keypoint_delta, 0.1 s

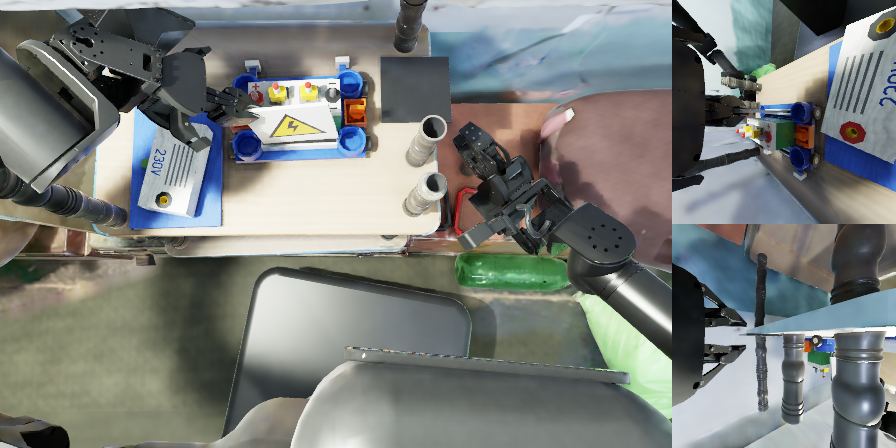R 229 724 271, -61 0 79, 0 -100 0, 28. L -122 569 246, 70 71 3, -5 0 100, 5. Camera 730, 0 99 16, 100 0 0

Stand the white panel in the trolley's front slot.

R500500500500495500500504500 L502499501502500494501500504
